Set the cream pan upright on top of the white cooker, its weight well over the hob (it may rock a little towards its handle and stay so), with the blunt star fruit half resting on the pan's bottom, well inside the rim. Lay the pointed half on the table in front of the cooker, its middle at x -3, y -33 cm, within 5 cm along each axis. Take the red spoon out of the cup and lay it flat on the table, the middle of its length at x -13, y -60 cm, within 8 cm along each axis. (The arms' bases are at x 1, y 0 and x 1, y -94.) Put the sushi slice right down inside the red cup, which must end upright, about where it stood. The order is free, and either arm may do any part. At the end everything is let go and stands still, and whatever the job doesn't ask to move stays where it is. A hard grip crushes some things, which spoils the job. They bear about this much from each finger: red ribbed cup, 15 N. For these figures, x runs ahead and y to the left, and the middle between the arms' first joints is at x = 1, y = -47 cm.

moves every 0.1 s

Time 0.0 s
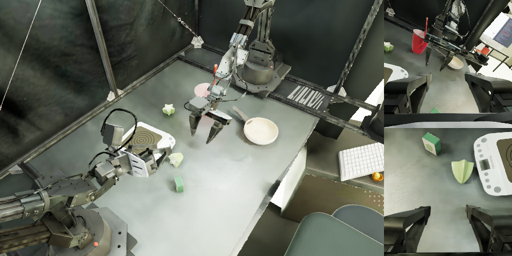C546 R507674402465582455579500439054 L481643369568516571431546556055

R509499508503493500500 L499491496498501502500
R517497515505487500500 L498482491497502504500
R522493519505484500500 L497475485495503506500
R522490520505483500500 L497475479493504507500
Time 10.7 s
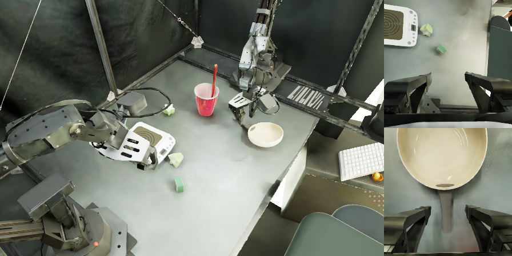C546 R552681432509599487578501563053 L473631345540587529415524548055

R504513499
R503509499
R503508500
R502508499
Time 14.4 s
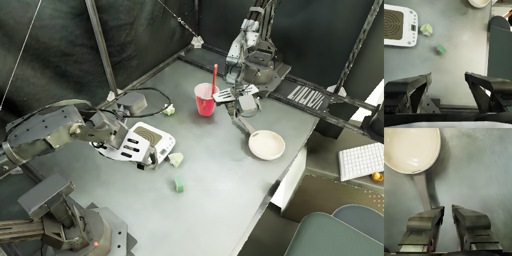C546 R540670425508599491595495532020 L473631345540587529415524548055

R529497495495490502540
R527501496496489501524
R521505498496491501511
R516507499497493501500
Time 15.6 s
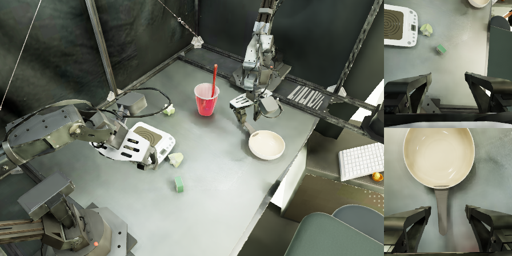C546 R552674422507598484587501549053 L473631345540587529415524548055

R505500502
R504501502
R504501502
R504501502
R503500501
R502499501
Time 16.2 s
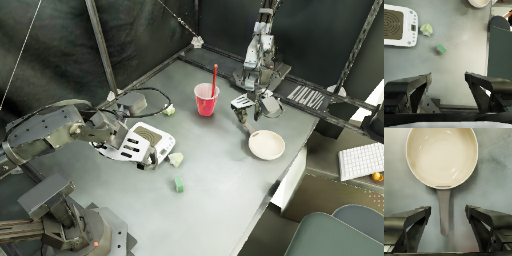C546 R553674422508598484587501550053 L473631345540587529415524548055

hold
hold
hold
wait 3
R501509499
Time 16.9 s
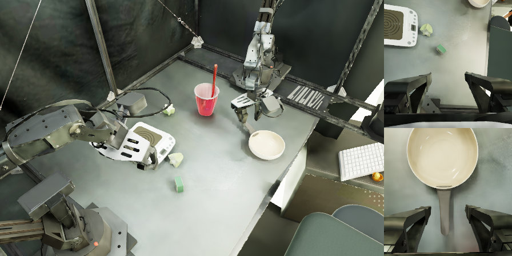C546 R553674422507598484587502550053 L473631345540587529415524548055

R502517499
R502521500
R502520501
R502518502502499500500
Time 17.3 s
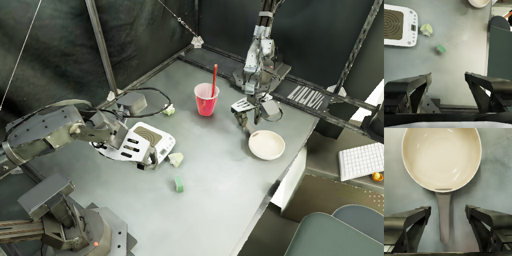C546 R554679421507598483586503550053 L473631345540587529415524548055

R502515501
R502514501
R502513502
R502513502
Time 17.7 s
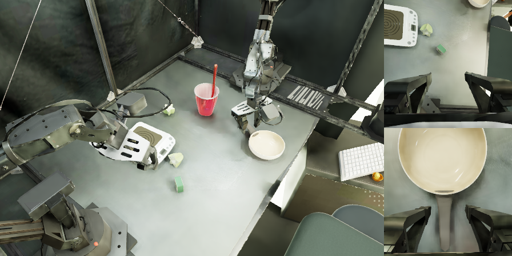C546 R554682421507598483586503551053 L473631345540587529415524548055

R502513502
R501510502
R501507502
R501506502
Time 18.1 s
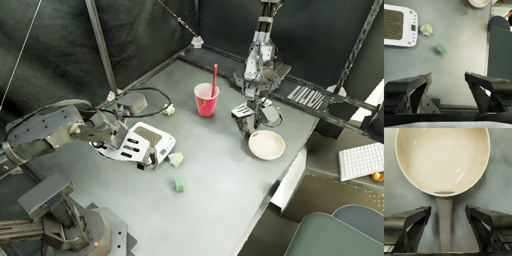C546 R554684421507598483586503551053 L473631345540587529415524548055

R501505502
R501504503
R500503502
R501502501
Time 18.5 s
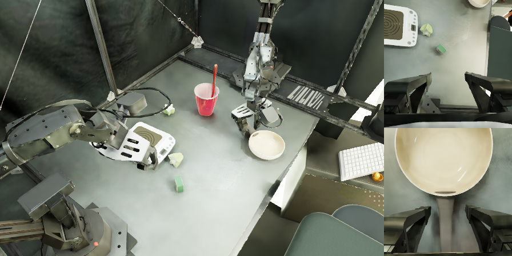C546 R554685421507598484586502551053 L473631345540587529415524548055

hold
hold
hold
hold
R499500500500500500460
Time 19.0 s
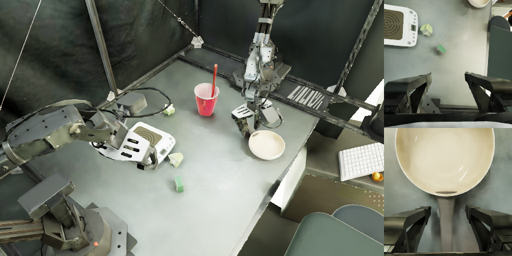C546 R555685422507599485586502551047 L473631345540587529415524548055

R500499500500500500460
R500499500500500500460
R500500501501500500475
R500500500500500500475
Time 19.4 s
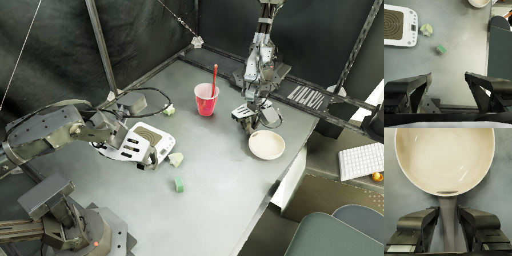C546 R555685422507599485586502551026 L473631345540587529415524548055

R500500500500500500475
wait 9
R500494500
R500487499
R499488499
R499490496
